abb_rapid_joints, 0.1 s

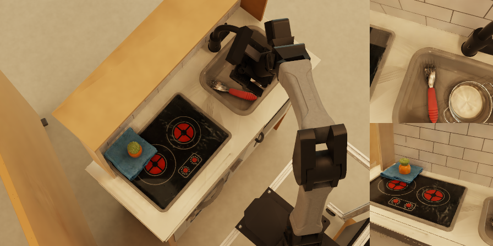R joints -40 113 92 -50 -26 -53, 354 -241 147, 51 16 -84, 30 -95 1, 66. Camera 137 269 1481, 19 -22 -96, -75 -66 0
MoveAbsJ [-40.2,112.9,91.7,-49.8,-26.5,-53.4], vmax, fine, tool0;
g_MoveTo 65.9;

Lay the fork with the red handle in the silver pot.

Stop;
